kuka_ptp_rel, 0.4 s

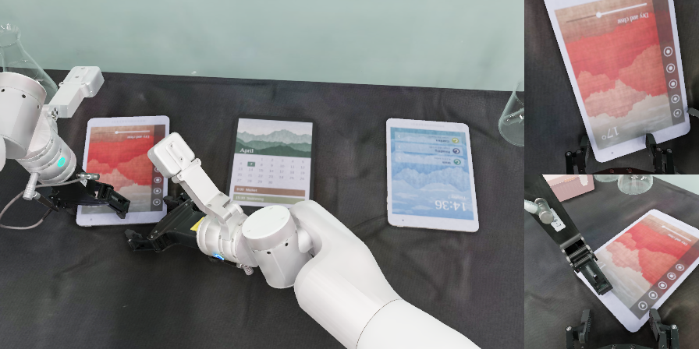R joints 52 -1 -71 -42 49 17 13, 577 152 18, 46 70 -54, 79 -60 -11, 70. L joints -75 21 91 -28 -93 67 -6, 595 238 20, 13 -15 -98, -15 -98 13, 70. Camera 107 -13 840, 56 1 -83, 2 -100 0

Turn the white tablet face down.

R: PTP_REL {A1 -0.15, A2 -0.17, A3 -0.07, A4 -0.16, A5 0.04, A6 0.03, A7 -0.32}
L: PTP_REL {A1 3.92, A2 16.06, A3 -2.45, A4 -29.31, A5 -13.15, A6 -17.75, A7 19.40}
